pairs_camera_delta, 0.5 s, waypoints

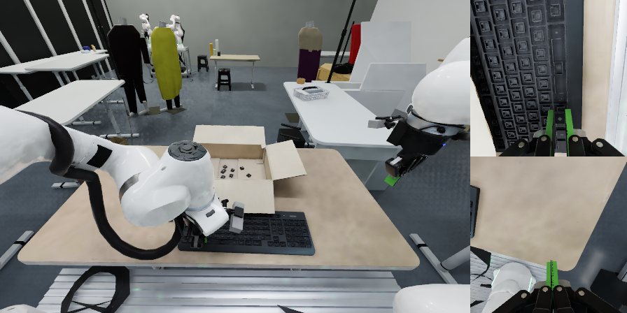R 446 67 514, -2 79 61, 94 -20 28, 0. L -99 247 555, -1 76 65, -3 65 -76, 14. Camera 574, 2 -79 -61

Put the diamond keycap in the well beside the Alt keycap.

R: position x=+0 y=+0 z=+0 rotation rx=+0.0 ry=-0.1 rz=+0.0 grip=+1 | L: position x=+1 y=+6 z=+3 rotation rx=+0.1 ry=+0.0 rz=+0.0 grip=-14
